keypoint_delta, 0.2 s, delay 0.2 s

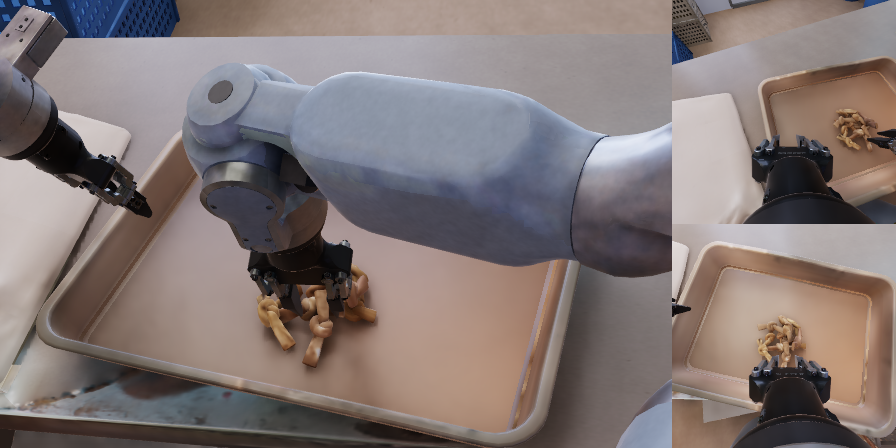R -88 652 567, 3 96 27, 99 0 -14, 35. L -285 606 694, 25 90 36, 82 0 -57, 37. Camera 705, -7 69 72, 99 11 0

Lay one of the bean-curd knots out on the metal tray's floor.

R502510501494501498503501499 L500500500496500502504500497
